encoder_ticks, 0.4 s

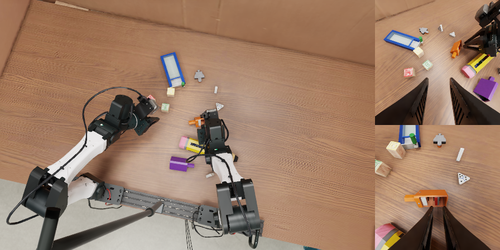R joints 22 93 35 5 -1 1, 339 -115 43, 59 25 -77, 37 -93 -2, 19. L joints -17 76 40 -14 21 15, 311 93 131, 48 -52 -71, -66 -74 9, 37. Camera 55 -100 1172, 23 5 -97, 21 -98 0
2296,3103,2442,2103,2033,2061,19,1860,2909,2507,1891,2282,2216,37

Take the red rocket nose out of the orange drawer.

2291,3153,2456,2138,2024,2048,18,1860,2909,2507,1891,2282,2216,38
